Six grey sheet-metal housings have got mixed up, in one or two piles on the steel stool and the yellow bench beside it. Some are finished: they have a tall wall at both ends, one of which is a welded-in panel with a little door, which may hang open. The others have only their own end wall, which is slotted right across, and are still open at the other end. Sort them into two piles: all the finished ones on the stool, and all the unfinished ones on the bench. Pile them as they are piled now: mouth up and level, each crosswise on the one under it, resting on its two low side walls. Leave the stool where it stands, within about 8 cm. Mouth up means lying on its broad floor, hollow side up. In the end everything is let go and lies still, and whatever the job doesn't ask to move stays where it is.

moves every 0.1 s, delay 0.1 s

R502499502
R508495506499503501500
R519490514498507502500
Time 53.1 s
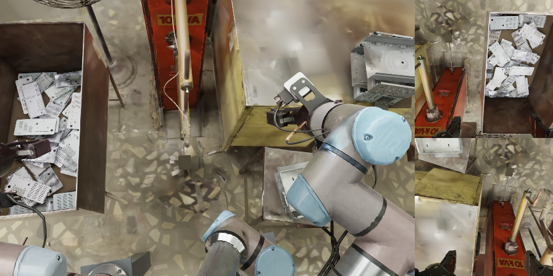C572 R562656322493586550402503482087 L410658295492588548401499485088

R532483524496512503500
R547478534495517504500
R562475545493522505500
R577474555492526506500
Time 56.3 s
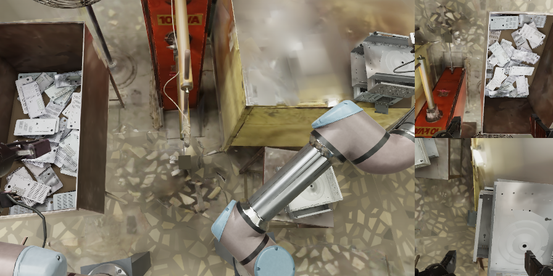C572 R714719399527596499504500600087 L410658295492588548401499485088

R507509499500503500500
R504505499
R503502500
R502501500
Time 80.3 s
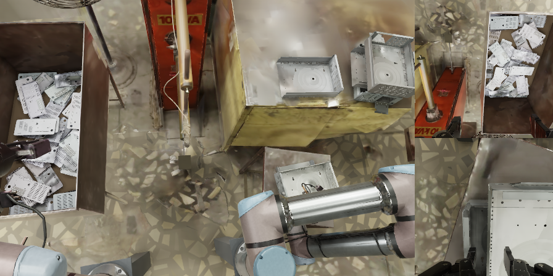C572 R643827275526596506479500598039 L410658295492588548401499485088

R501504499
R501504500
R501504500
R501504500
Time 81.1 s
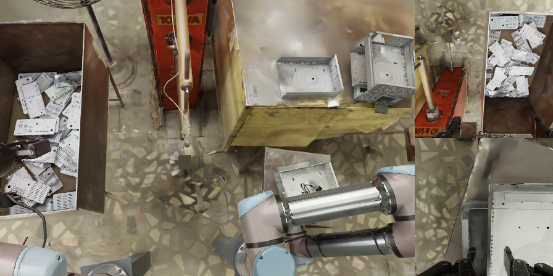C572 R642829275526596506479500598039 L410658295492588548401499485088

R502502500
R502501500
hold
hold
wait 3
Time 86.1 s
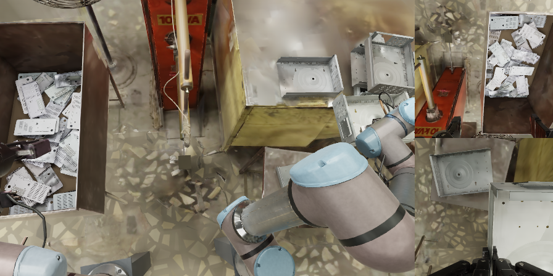C572 R673734330527596502492501600005 L410658295492588548401499485088

R524464543
R518473531
R511484518
R506491509
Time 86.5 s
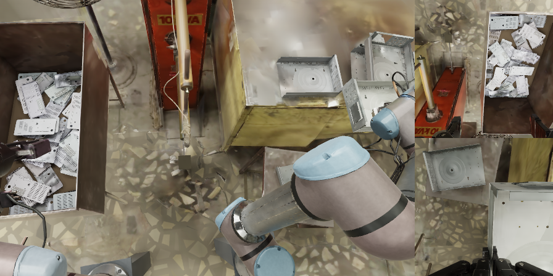C572 R678726339527596501494501600005 L410658295492588548401499485088

R503495505
R502496503
R501497502
R501498501
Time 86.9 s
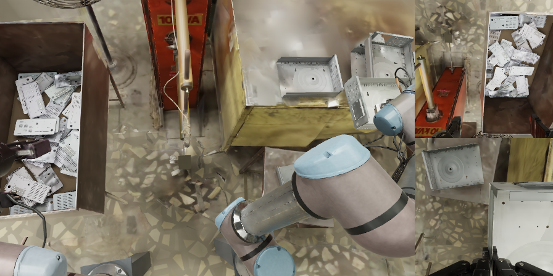C572 R678725341527596501494501600005 L410658295492588548401499485088

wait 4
R502501501
R507499508
R516497518500501500495
R526494531500502500495
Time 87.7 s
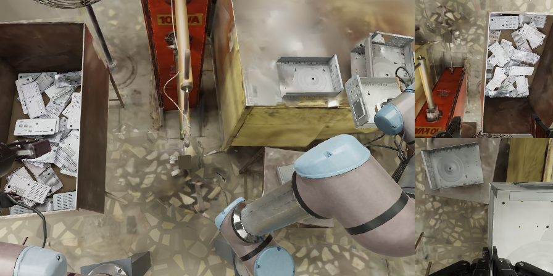C572 R680725342527596501494501600005 L410658295492588548401499485088

R535493543500504500495
R543493555500505500495
R548494564500505500495
R551495572500506500495
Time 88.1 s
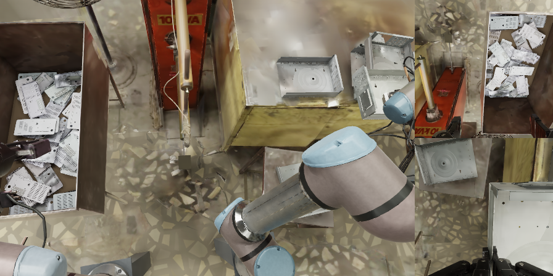C572 R688723352527596500497500600005 L410658295492588548401499485088

R551498577500506500495
R549502580500506500495
R545506580500506500495
R539510578500506500495
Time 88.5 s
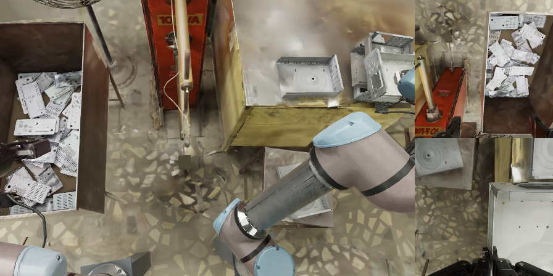C572 R701723371527596499502500600005 L410658295492588548401499485088

R533513574500506500495
R526516568500506500495
R519518560500506500495
R513519552500506500495
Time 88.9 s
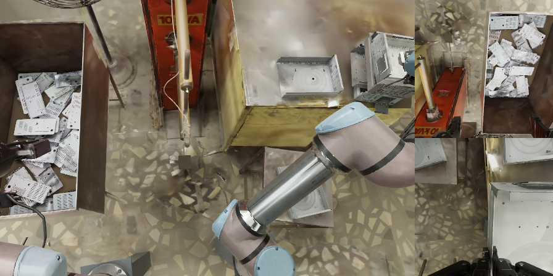C572 R709726389527596498507500600005 L410658295492588548401499485088

R509518543500505500495
R505516533500504500495
R503512524
R501508515
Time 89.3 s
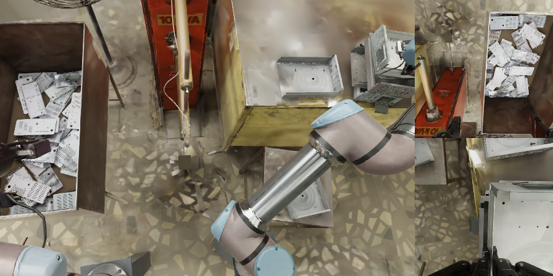C572 R711730399527596497511500599005 L410658295492588548401499485088

R500505508
R500502504
R499501502
hold
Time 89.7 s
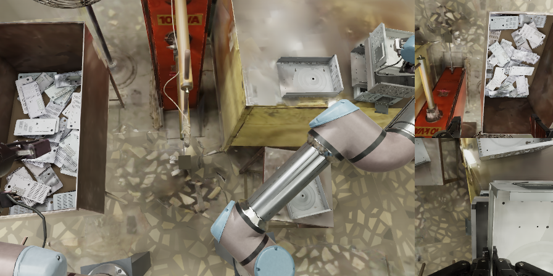C572 R711731400527596497512500599005 L410658295492588548401499485088

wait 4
R501504501
R502509503
R502513503
R502515503
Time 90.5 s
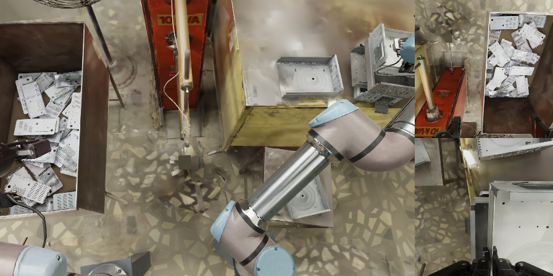C572 R711732401527596496512501599005 L410658295492588548401499485088

R501515502
R501515501
R500515500
R500514500
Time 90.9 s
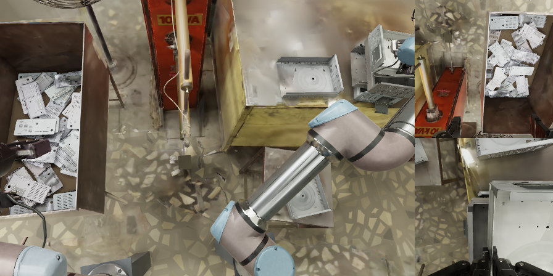C572 R711736401527596496512500599005 L410658295492588548401499485088

R500513500
R500512500
R500511500
R500510500
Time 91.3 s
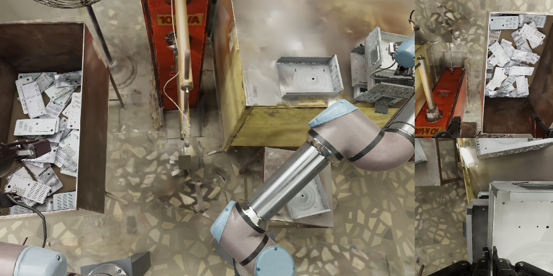C572 R711738401527596496512500599005 L410658295492588548401499485088

R500509500
R500508500
R500507500
R500506500
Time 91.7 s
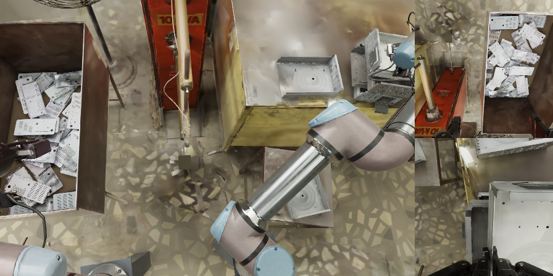C572 R711740401527596496512500599005 L410658295492588548401499485088

R500506500
R501506500
R501506500
R501505500
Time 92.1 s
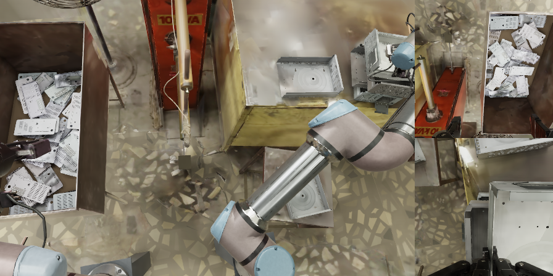C572 R711741402527596496512500599005 L410658295492588548401499485088

R500505500
R500505499
R500505499
R500505499
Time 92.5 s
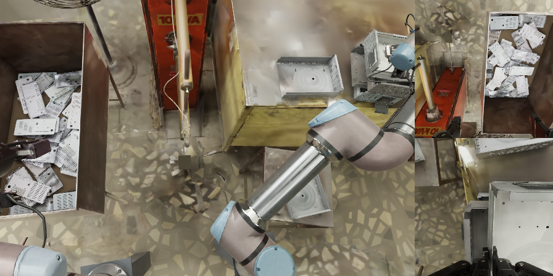C572 R711743401527596496512500599005 L410658295492588548401499485088

R500505500
R500504500
R500503500
R500503500
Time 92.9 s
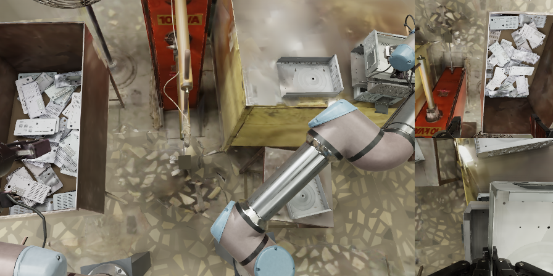C572 R711743401527596496512500599005 L410658295492588548401499485088

R500503500
R500502500
R500502500
R500502500
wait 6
R500499499500500500535
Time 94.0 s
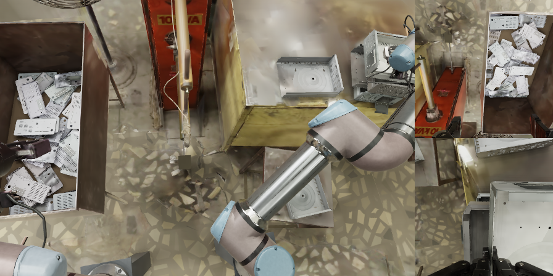C572 R711744402527596496512500599005 L410658295492588548401499485088

R500499499500500500535
R500499499500500500535
R500498500500500500535
R501483500500500500529
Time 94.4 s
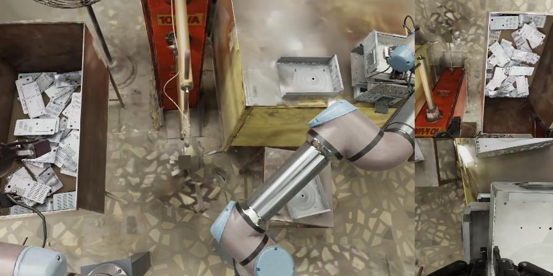C572 R711745401527596496512501599026 L410658295492588548401499485088

R501468500500500500514
R495454488
R490446476
R484444462
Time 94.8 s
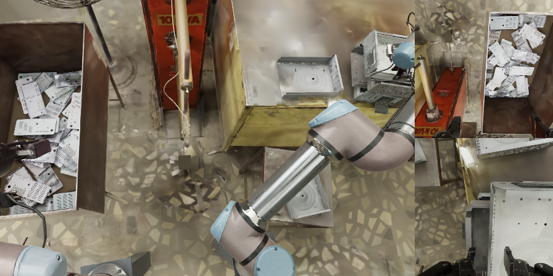C572 R711737400527596496512500599039 L410658295492588548401499485088

R479446452
R477448445
R475450441
R480463454
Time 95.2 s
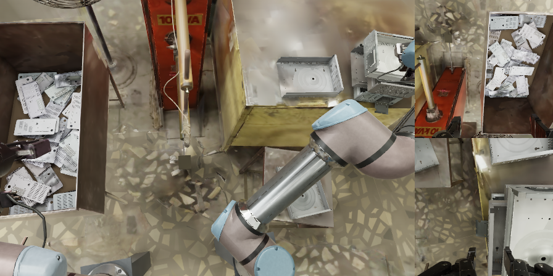C572 R706724389527596496512501599039 L410658295492588548401499485088

R486475468
R492486482
R496493491
R498497496
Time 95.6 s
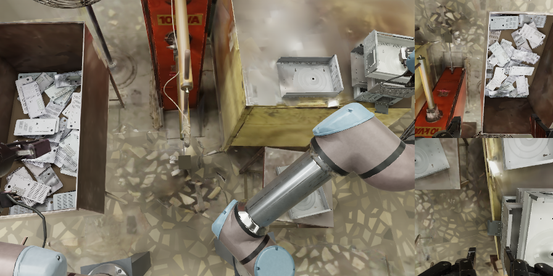C572 R702718381527596496512501599039 L410658295492588548401499485088

hold
R501502502
R502503504
R502503504
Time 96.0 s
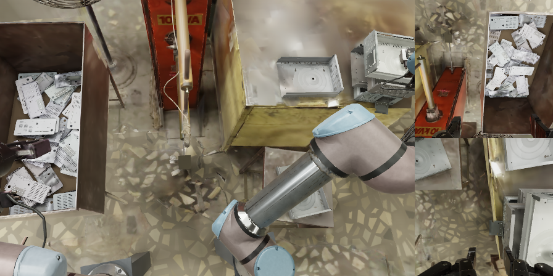C572 R702717380527596496512500599039 L410658295492588548401499485088

R502503504
R501504503
R500503501
hold
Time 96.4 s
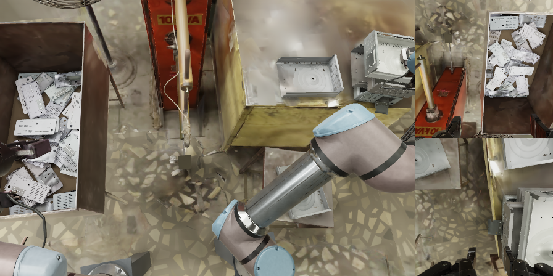C572 R703718381527596496512500599039 L410658295492588548401499485088

hold
hold
hold
hold
hold
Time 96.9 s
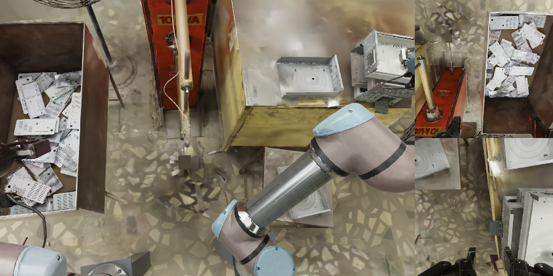C572 R703718381527596496512501599039 L410658295492588548401499485088

R500498500
R500497500
R500497500
hold
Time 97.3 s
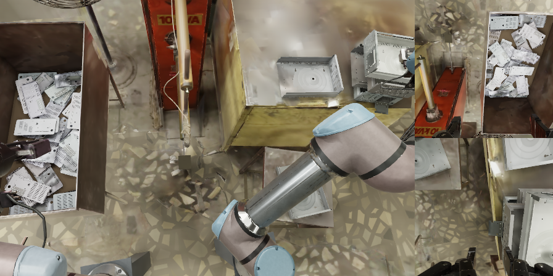C572 R702718381527596496512501599039 L410658295492588548401499485088

hold
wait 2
R502506498500501500500
R506522493501504501500
R511547485502510502500
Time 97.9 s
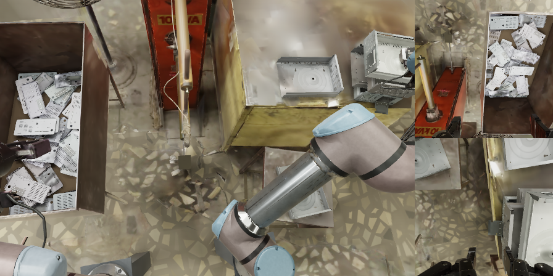C572 R703719380527596496513500599039 L410658295492588548401499485088

R516576472504517503500
R518608458505524505500
R515592464504520504500
R512610451505525505500
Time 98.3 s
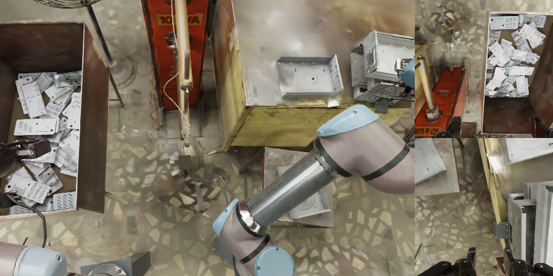C572 R706736374524597496526498597039 L410658295492588548401499485088

R505626438506530506500
R502604447505525505500
R493620432506530506500
R492590448504522505500
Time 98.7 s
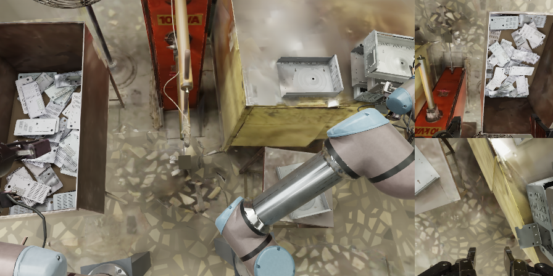C572 R708762361519598496546495589039 L410658295492588548401499485088

R482606433505528506500
R469618418505533507500
R472597431504528506500
R458603419505532506500
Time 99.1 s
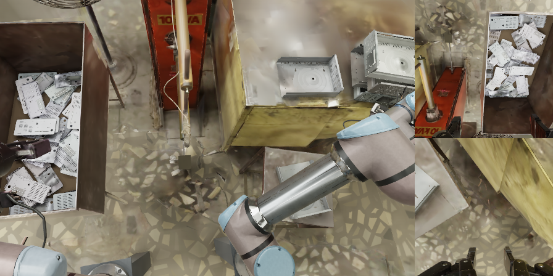C572 R703790343513599496568494573039 L410658295492588548401499485088

R466574440503524505500
R453579430504528505500
R441580423504531506500
R449564437503526505500
